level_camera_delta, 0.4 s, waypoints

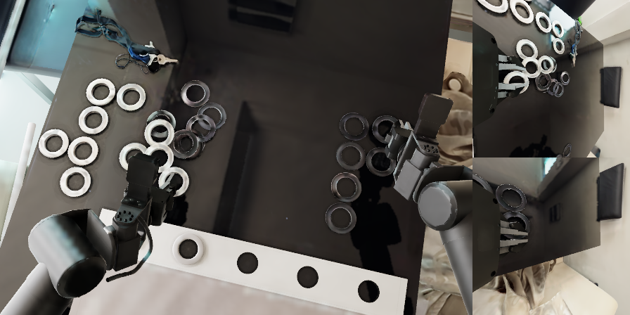R 364 934 311, 19 75 64, 96 -1 -27, 10. L -153 912 194, 17 74 65, 96 2 -27, 30. Camera 968, 0 97 25, 100 0 0

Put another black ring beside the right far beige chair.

R500500500500500500490 L531510462499509498501
